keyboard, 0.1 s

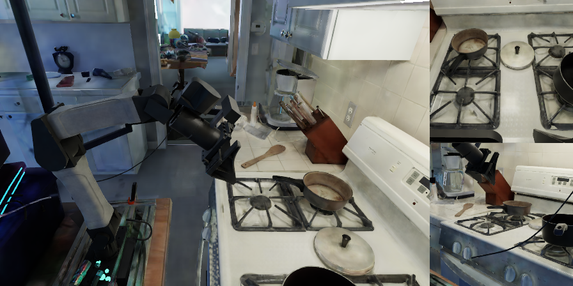R 41 361 497, 78 62 4, 4 0 -100, 74. Camera 602, 1 49 87, 100 -1 0

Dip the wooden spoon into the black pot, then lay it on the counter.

> d18 f8 w17 q2 l1
